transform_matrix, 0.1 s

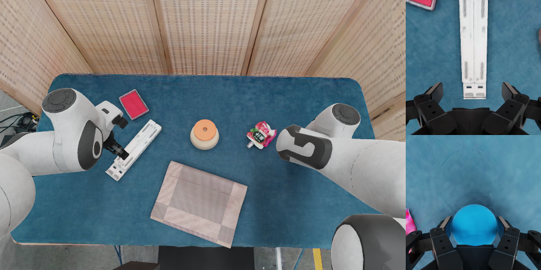R 538 -342 32, 0 -1 -100, -69 -73 1, 63. L 469 312 127, 0 0 -100, -51 -86 0, 85. Camera 249 -6 873, 37 3 -93, 8 -100 0
right matrix: 0.727 -0.687 0.001 0.538 -0.687 -0.727 -0.008 -0.342 0.006 0.005 -1.000 0.032; gripper: 0.063
left matrix: 0.858 -0.514 0.000 0.469 -0.514 -0.858 0.003 0.312 -0.001 -0.003 -1.000 0.127; gripper: 0.085

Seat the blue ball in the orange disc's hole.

right matrix: 0.727 -0.686 0.000 0.537 -0.686 -0.727 0.000 -0.342 0.000 0.000 -1.000 0.032; gripper: 0.022
left matrix: 0.858 -0.514 0.002 0.469 -0.514 -0.858 0.005 0.313 0.000 -0.005 -1.000 0.127
